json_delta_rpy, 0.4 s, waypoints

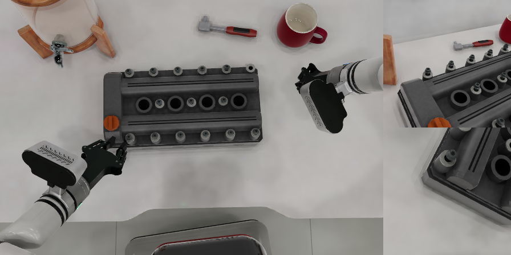R 400 -261 108, 23 21 -95, 88 38 30, 12. L 303 154 146, 58 -43 -69, -51 -85 9, 22. Camera 160 12 972, 20 -2 -98, -10 -99 0

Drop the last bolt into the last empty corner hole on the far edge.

{"right": {"position": {"x": 27.1, "y": 52.7, "z": 22.4}, "rotation": {"roll": 16.4, "pitch": 3.7, "yaw": -14.4}, "grip": 0.00}, "left": {"position": {"x": -14.9, "y": 15.4, "z": 9.4}, "rotation": {"roll": 0.2, "pitch": 4.3, "yaw": -3.1}, "grip": 0.37}}
